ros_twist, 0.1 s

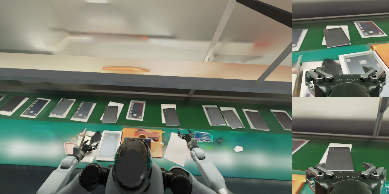R 469 -399 181, 90 13 -41, 15 -99 0, 100. L 319 436 148, 80 -14 -58, -18 -98 0, 101. Camera -111 -39 1274, 67 1 -74, 5 -100 2

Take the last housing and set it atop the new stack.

right_twist: {linear: {x: 0.000, y: 0.000, z: 0.000}, angular: {x: 0.00, y: 0.00, z: 0.00}}
right_gripper: {position: 0.102}
left_twist: {linear: {x: 0.001, y: -0.004, z: -0.004}, angular: {x: 0.00, y: 0.00, z: 0.00}}
left_gripper: {position: 0.102}
